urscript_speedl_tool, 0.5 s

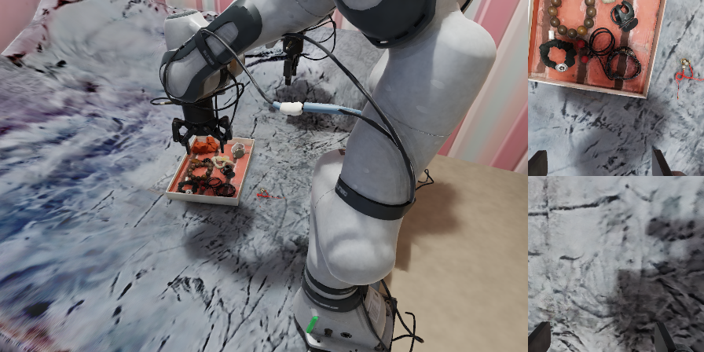R 107 553 1209, -1 100 0, 31 0 95, 89. L -157 535 714, 3 100 1, 100 -3 2, 89. Camera 767, 0 66 76, 100 0 0

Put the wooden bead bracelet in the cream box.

speedl(in_tool([0.000, 0.000, 0.000, 0.00, 0.00, 0.00]), a=5) # right
rq_move(0) # right
speedl(in_tool([-0.003, 0.000, -0.002, 0.00, 0.00, 0.00]), a=5) # left
rq_move(0) # left
